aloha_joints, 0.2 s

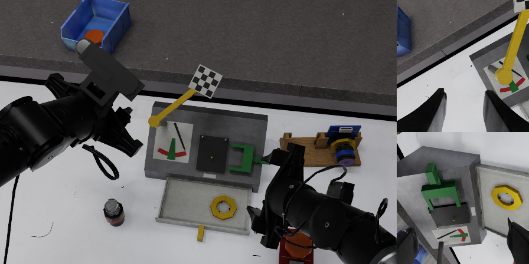R joints 26 93 -51 36 11 86, 371 -91 128, 56 40 -72, -81 13 -57, 78. L joints -27 88 -68 25 29 -13, 408 153 239, 75 -11 -65, -40 -85 -33, 33. Camera 18 -46 758, 57 10 -81, 18 -98 0
[-0.470, 1.540, -1.190, 0.444, 0.508, -0.235, 0.33, 0.450, 1.630, -0.896, 0.621, 0.189, 1.499, 0.78]

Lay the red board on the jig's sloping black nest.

[-0.470, 1.540, -1.190, 0.444, 0.508, -0.235, 0.34, 0.434, 1.624, -0.948, 0.456, 0.459, 1.558, 0.78]
